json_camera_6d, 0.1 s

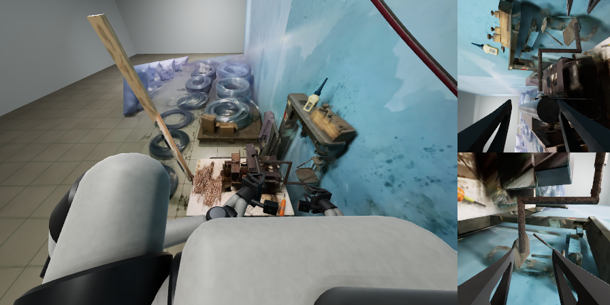R 381 185 656, -17 -36 92, 1 -93 -37, 50. L 132 113 540, 69 -36 62, 1 87 50, 58. Base. Camera 741, -1 -69 -72
{"right": {"position": [0.381, 0.185, 0.656], "rotation": [-0.986, 0.053, -0.161, 0.010, -0.930, -0.367], "gripper": 0.050}, "left": {"position": [0.132, 0.113, 0.540], "rotation": [0.722, 0.337, -0.604, 0.010, 0.868, 0.496], "gripper": 0.058}, "base": [0.000, 0.000, 0.000]}

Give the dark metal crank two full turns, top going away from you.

{"right": {"position": [0.381, 0.185, 0.656], "rotation": [-0.986, 0.053, -0.161, 0.010, -0.930, -0.368], "gripper": 0.050}, "left": {"position": [0.114, 0.120, 0.526], "rotation": [0.727, 0.339, -0.597, 0.004, 0.867, 0.498], "gripper": 0.060}, "base": [0.000, 0.000, 0.000]}
